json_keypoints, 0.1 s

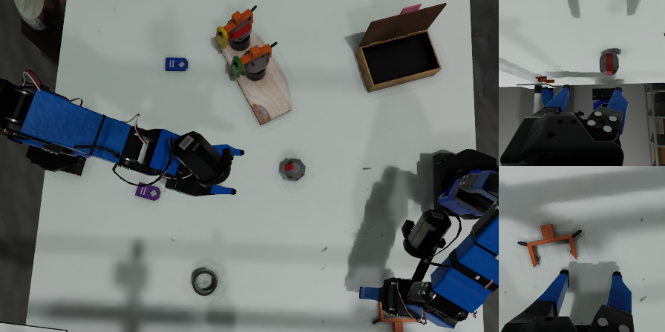R -187 -222 55, -13 5 -99, 6 100 5, 45. L -38 41 96, -13 -80 -59, 99 -15 -2, 51. Camera -118 1 722, 16 2 -99, 12 -99 0
{"right": {"points": [-171.8, -228.4, 173.8, -188.8, -254.4, 53.4, -185.1, -189.4, 56.5]}, "left": {"points": [-21.5, 136.7, 166.1, -2.5, 35.3, 95.3, -72.7, 46.2, 96.4]}}

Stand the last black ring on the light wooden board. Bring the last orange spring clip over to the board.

{"right": {"points": [-175.6, -255.5, 171.9, -191.4, -283.2, 51.7, -193.4, -217.4, 54.8]}, "left": {"points": [-39.9, 136.0, 165.8, -28.1, 35.1, 92.5, -98.4, 51.9, 93.6]}}
